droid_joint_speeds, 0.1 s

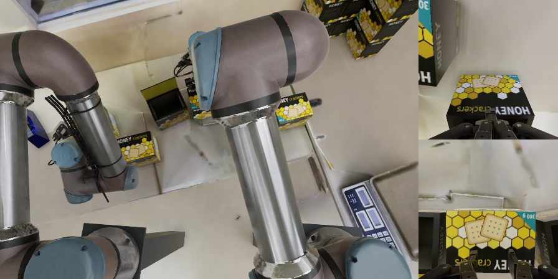R joints 111 -26 89 -156 -90 3, 606 51 155, 6 2 -100, -25 97 0, 43. L joints 100 -11 132 -239 -81 -14, 412 485 143, 46 19 -86, -39 92 0, 0. Camera 76 -2 1160, 30 3 -95, 0 -100 -3

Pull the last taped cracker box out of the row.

[-0.01, 0.14, -0.45, 0.56, 0.01, 0.00, 0.50, 0.01, 0.04, -0.06, 0.02, -0.01, 0.01, 1.00]
